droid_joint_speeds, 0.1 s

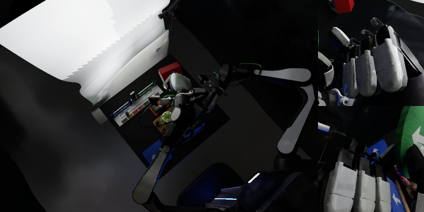R joints -25 -51 70 91 -76 83, 414 -82 223, 62 55 -56, 67 -74 0, 6, tips 40 87 64, 43 55 69, 23 74 5, 38 72 -9, 49 71 -26. L joints -14 -85 59 34 45 54, 455 -47 270, -9 -8 -99, 65 -76 0, 25, tips 34 -98 74, 34 -46 75, 17 -76 7, 31 -76 -4, 42 -79 -24. Camera 215 248 1392, 21 -19 -96, -68 -74 0

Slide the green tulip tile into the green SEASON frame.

[0.00, 0.00, 0.00, 0.00, 0.00, 0.00, 1.00, 0.000, 0.000, 0.000, 0.000, 0.000, 0.000, 0.000, 0.000, 0.000, 0.000, 0.000, 0.000, 0.000, 0.000, 0.000, 0.13, 0.01, -0.04, 0.14, -0.10, -0.12, 0.69, 0.000, 0.000, 0.000, 0.000, 0.000, 0.000, 0.000, 0.000, 0.000, 0.000, 0.000, 0.000, 0.000, 0.000, 0.000]
